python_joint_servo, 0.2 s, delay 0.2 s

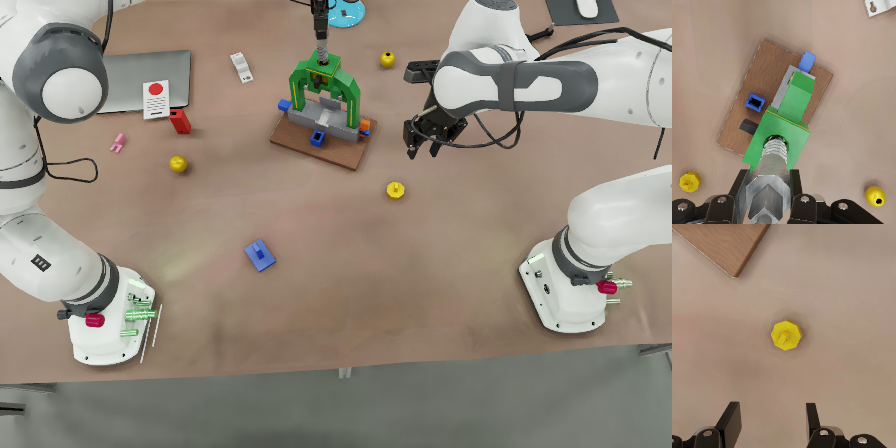R joints 13 -25 35 -153 37 128 7, 229 -204 203, -15 18 -97, 21 -95 -21, 50. L joints -40 26 -14 -73 6 98 -143, 455 6 353, 0 1 -100, 100 0 0, 31. Camera -315 14 1057, 41 -2 -91, -6 -100 -1
right.servo_j([0.231, -0.442, 0.605, -2.676, 0.638, 2.230, 0.118])
right.gripper.move(0.050)
left.servo_j([-0.690, 0.460, -0.243, -1.274, 0.112, 1.715, -2.498])
left.gripper.move(0.031)

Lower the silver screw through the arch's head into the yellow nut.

left.servo_j([-0.689, 0.458, -0.240, -1.304, 0.111, 1.744, -2.499])
left.gripper.move(0.000)
